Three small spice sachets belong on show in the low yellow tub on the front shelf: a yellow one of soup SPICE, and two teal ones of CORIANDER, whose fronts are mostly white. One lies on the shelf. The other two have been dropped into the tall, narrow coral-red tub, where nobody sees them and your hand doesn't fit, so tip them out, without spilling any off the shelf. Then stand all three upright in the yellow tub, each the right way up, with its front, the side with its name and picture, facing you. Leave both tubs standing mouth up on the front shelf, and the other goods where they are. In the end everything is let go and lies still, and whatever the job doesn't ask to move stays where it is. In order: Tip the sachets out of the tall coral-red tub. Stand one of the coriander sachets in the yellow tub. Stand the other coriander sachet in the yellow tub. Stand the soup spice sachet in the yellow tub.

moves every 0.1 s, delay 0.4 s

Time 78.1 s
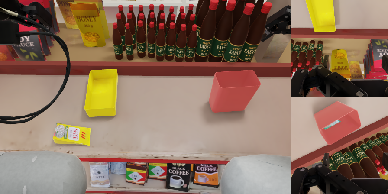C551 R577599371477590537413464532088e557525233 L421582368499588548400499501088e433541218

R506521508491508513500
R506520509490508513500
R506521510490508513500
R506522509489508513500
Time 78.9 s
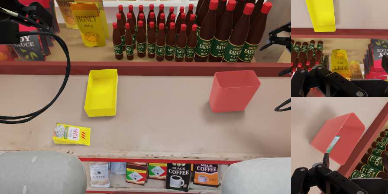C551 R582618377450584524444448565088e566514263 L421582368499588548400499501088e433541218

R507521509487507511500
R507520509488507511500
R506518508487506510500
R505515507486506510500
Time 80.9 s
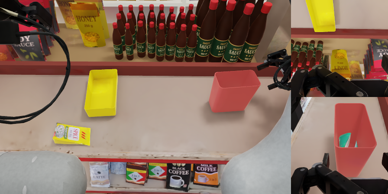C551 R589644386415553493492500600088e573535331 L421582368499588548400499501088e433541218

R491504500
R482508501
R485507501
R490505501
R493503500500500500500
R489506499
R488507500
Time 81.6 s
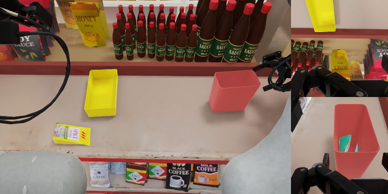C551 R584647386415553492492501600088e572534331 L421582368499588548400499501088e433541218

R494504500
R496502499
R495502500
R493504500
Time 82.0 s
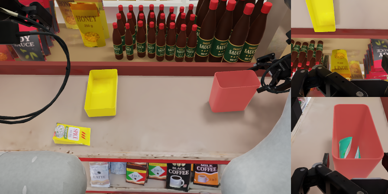C551 R581648386415553492491501600088e571534331 L421582368499588548400499501088e433541218

R495503500
R496503500
R496503500
R495503500
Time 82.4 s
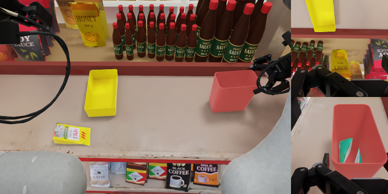C551 R578650385415553492492501600088e570534331 L421582368499588548400499501088e433541218

R497501500
hold
hold
hold
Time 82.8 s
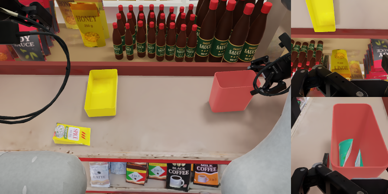C551 R577651385415553492492501600088e569534331 L421582368499588548400499501088e433541218

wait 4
R500500500500500500460
R500500500500500500460
R500500500500500500460
R500500500500500500460
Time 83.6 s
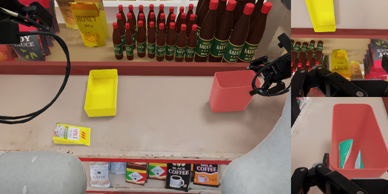C551 R576651385415553492492501600088e569533331 L421582368499588548400499501088e433541218

R500500500500500500460
R500500500500500500460
R496488500501499495490
R492475499501499490490
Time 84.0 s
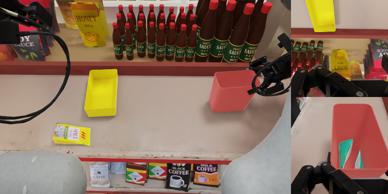C551 R576651385415553493492501600077e569533331 L421582368499588548400499501088e433541218

R486469498501499485490
R484475497501499482490
R485488496501499481490
R483491497501499481490
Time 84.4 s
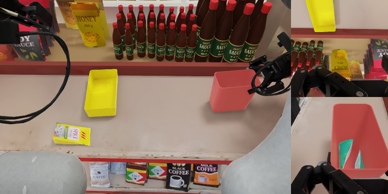C551 R575647386419559492491500600077e567529325 L421582368499588548400499501088e433541218

R486493497502500481490
R486493497502499480490
R485495498502499480490
R486497499502499481490
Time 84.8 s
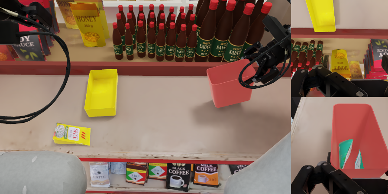C551 R569640385435576493489500599077e562518307 L421582368499588548400499501088e433541218

R487500498502499481490
R487500498502500480490
R486501499503500480490
R487503500503499481490
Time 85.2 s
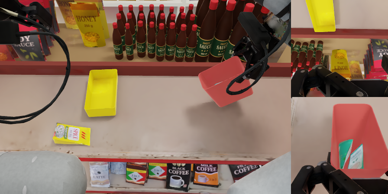C551 R562637385459591495488500599077e562513290 L421582368499588548400499501088e433541218

R489506500502499481490
R489506501503500480490
R488508501503500480490
R488511501503499480490
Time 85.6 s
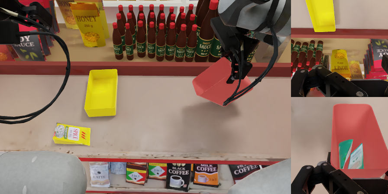C551 R555638384489599498486500599077e561512283 L421582368499588548400499501088e433541218

R488514502503499480490
R488516503504499480490
R488519503504500480490
R487520503504500480490
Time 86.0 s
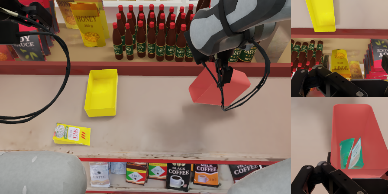C551 R549642383517599502485501599077e556512285 L421582368499588548400499501088e433541218

R486511504504499480490
R486502504504499480490
R488495504504500482490
R489498503504500484490
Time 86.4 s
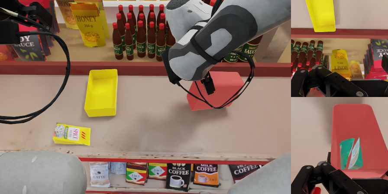C551 R544650382541591506484501599077e550513293 L421582368499588548400499501088e433541218

R493499503503500489490
R496497503502500492490
R499496503501500495490
R499497503501500495490
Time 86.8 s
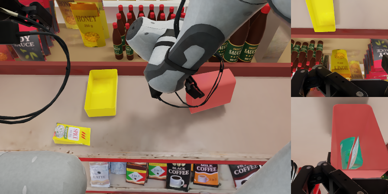C551 R538652382563577511482501598077e542517303 L421582368499588548400499501088e433541218

R498499502501500496490
R498498503502500496490
R498497503502500496490
R499497502501500496490
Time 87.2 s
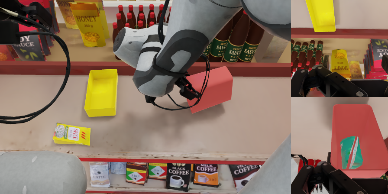C551 R537651382571570512482501598077e538519306 L421582368499588548400499501088e433541218

R498498503501500496490
R498498503501500496490
R498498502501500496490
R498498502502500496490
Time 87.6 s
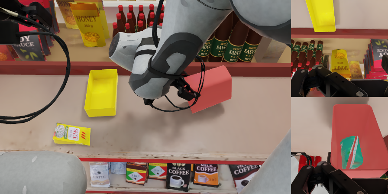C551 R536651382574566513482501598077e536520308 L421582368499588548400499501088e433541218

R499498503502500496490
R500499503501500495490
R503499504501500495490
R505498504502500495490
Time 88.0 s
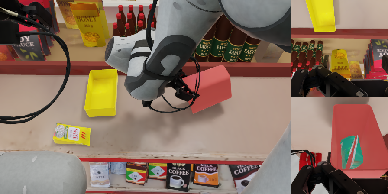C551 R535651382577563513482501598077e534521310 L421582368499588548400499501088e433541218

R508498504502500494490
R509498504502500494490
R509499505502500494490
R509499505502500494490
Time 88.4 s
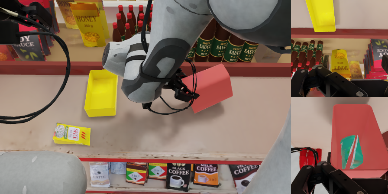C551 R536651382581557514482501598077e532523312 L421582368499588548400499501088e433541218

R509498505501500494490e489505503
R507499505501500494490e489505502
R504499504501499496490
R505499503502500496490
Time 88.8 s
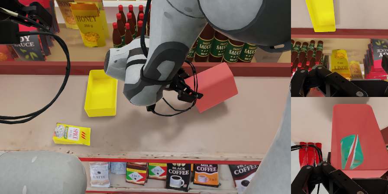C551 R539651383585551515482500598077e530524314 L421582368499588548400499501088e433541218

R508499504502500496490
R507500504501500496490
R503500504
R500498503
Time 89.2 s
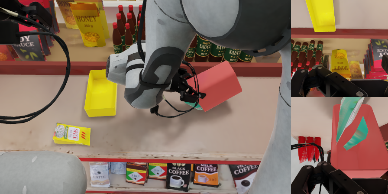C551 R542652383588545516482501598077e527526315 L421582368499588548400499501088e433541218

R499497502
R500497502
R500498502
R500498502
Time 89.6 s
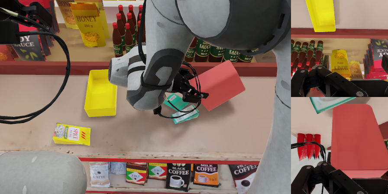C551 R544652384589542516482501598077e526527316 L421582368499588548400499501088e433541218

R500499502
hold
hold
hold
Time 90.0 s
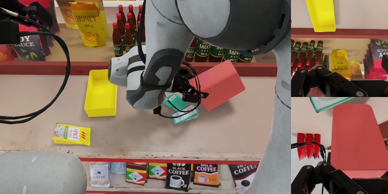C551 R544652384590542516482500598077e526527316 L421582368499588548400499501088e433541218

hold
R512495502499500506490
R525491503498500513490
R536487504497500518490
R535488503496499518490
R529493503496499518490
R529493503497499519490
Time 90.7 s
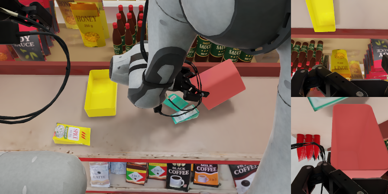C551 R547651385588546515483500598077e529525314 L421582368499588548400499501088e433541218

R530497502496500520490
R528501501496500520490
R525504503496500520490
R523502503497499520490
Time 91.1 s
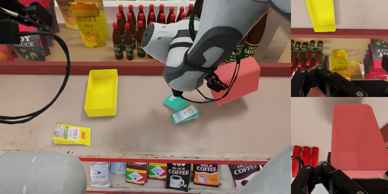C551 R563645388570570512482500598077e546516301 L421582368499588548400499501088e433541218

R522492502497499520490
R521485502497499520490
R519483503496500520490
R518486504496500520490
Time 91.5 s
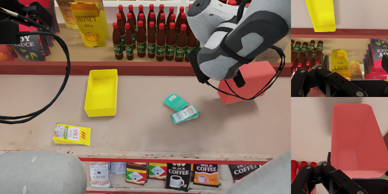C551 R575646389547588508483500598077e556513293 L421582368499588548400499501088e433541218

R517490504496499520490
R516490504497499520490
R515492504497500519490
R513493505497500519490
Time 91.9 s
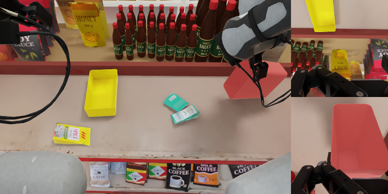C551 R584640390521598503483501598077e561513288 L421582368499588548400499501088e433541218

R512496505497500520490
R514497505497500520490
R513499505497499519490
R510499505497499519490
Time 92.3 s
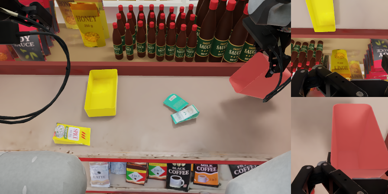C551 R590637390497600499482501598077e563513291 L421582368499588548400499501088e433541218

R509502505497500519490
R510503505498500520490
R508505505498500520490
R507506504497500519490
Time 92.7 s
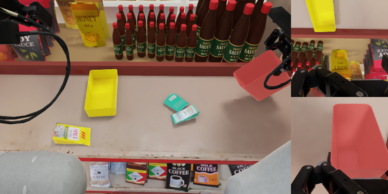C551 R596636391466594492482501598077e563518306 L421582368499588548400499501088e433541218

R506508504497500518490
R505509505497500519490
R504510504498500516490
R504511504499500512490
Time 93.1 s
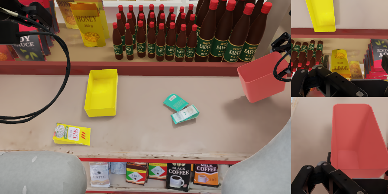C551 R598639391443581488482501598077e567525320 L421582368499588548400499501088e433541218

R500509504500500508490
R500507503499500508490
R502508502499501507490
R502507502500501506490
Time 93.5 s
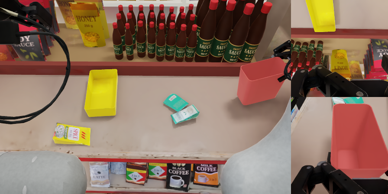C551 R600644391425564485481501598077e576538333 L421582368499588548400499501088e433541218

R501505502500500504490
R500504503
R501506503
R501507502
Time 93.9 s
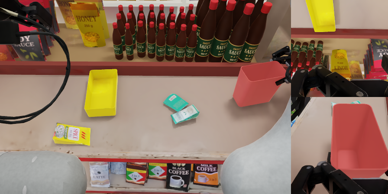C551 R600648392418555484482501598077e581545337 L421582368499588548400499501088e433541218

R501504502
R501501502
R500500502
R500500502
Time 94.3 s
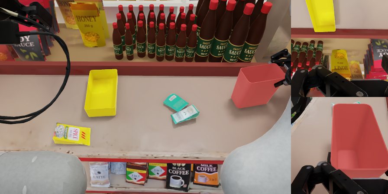C551 R600650392417552483481502598077e583548339 L421582368499588548400499501088e433541218

R501500502
hold
hold
hold
hold
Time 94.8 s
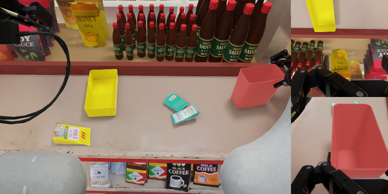C551 R600651392417553483481501598077e583548339 L421582368499588548400499501088e433541218

R500500500500500500514
R500500500500500500511
R509490501500500500511
R518480503500500500506
R522469503504498499500
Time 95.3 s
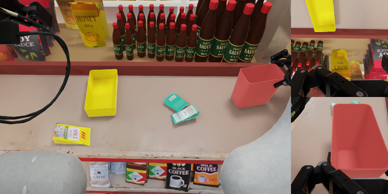C551 R600651392417553484481501598077e583548339 L421582368499588548400499501088e433541218

R518469503509494498500
R503468501510492496500
R492467500510492495500
R481472498511492495500
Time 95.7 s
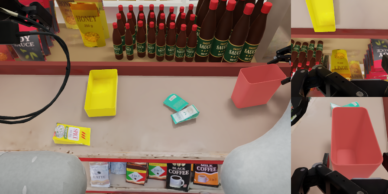C551 R606643394417554485481498598088e584546337 L421582368499588548400499501088e433541218

R475479497511492495500
R470489497510492496500
R468492497510492495500
R467495497510492495500
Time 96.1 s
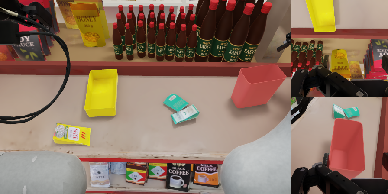C551 R604629395422561485469483593088e581538330 L421582368499588548400499501088e433541218

R466496496510491495500
R466500497509491495500
R466501498509491495500
R466501498510491495500
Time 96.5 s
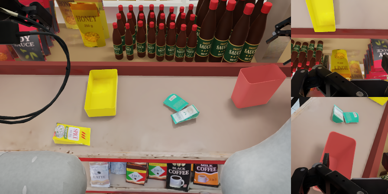C551 R593624394427567486458472586088e573528322 L421582368499588548400499501088e433541218

R467501497510491495500
R467503497509490495500
R466503497509490495500
R466502498508490494500
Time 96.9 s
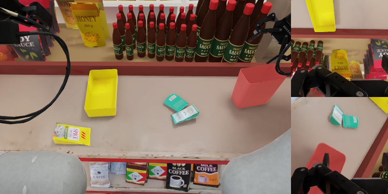C551 R578623394434574487445463575088e566520311 L421582368499588548400499501088e433541218

R467501497508490494500
R467501498508490495500
R467502499508490495500
R467503498508489495500
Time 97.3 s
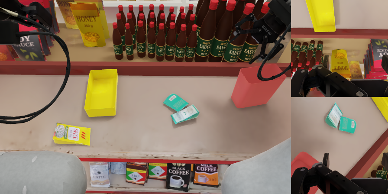C551 R561623393442580489430457558088e562515301 L421582368499588548400499501088e433541218

R467502498508489494500
R468505499507489494500
R468508499507489494500
R469512499507489495500
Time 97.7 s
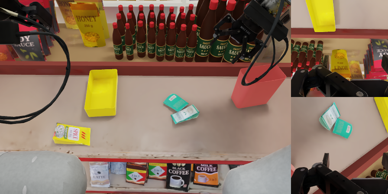C551 R547623393449585490419457540088e559513294 L421582368499588548400499501088e433541218

R471515499507489495500
R474519499506489494500
R475523500506488494500
R480529500506488494500
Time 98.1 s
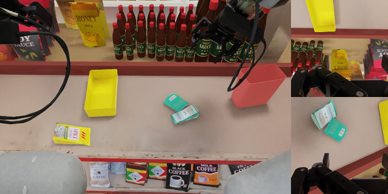C551 R534626392456590491412459523088e557513291 L421582368499588548400499501088e433541218

R484531500506488495500
R488533500505488494500
R490533501505488494500
R492535502505488494500
